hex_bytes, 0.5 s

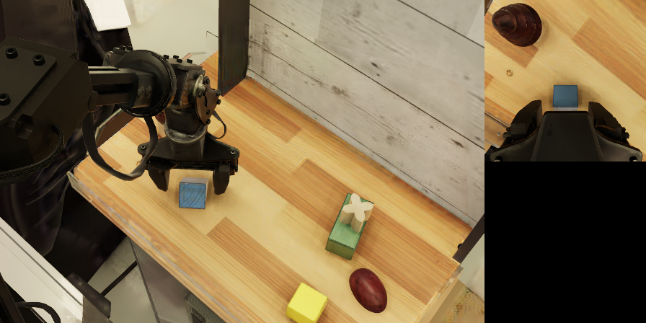R -54 553 330, 0 100 0, 100 0 -6, 50. Camera 587, 0 84 54, 100 0 0

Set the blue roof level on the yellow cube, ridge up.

8037FE89B8027F9801070
